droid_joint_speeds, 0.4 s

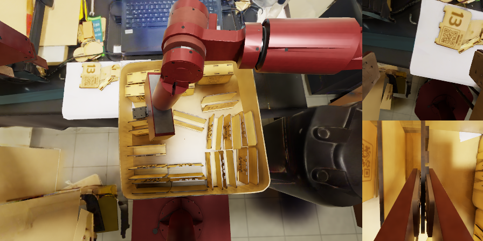R joints 27 108 -7 -65 90 65 -16, 466 84 76, -4 31 -95, 99 14 0, 2. L joints -20 57 -30 -112 -74 114 -84, 573 370 180, 20 5 -98, 25 -97 0, 74. Base. Head 0 78. Camera 358 1 558, 21 -1 -98, -1 -100 0

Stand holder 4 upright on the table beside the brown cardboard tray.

[0.21, -0.05, 0.24, -0.10, 0.10, 0.24, 0.04, 1.00, 0.00, 0.00, 0.00, 0.00, 0.00, 0.00, 0.00, 0.00, 0.000, 0.000, 0.000, 0.00, 0.00]
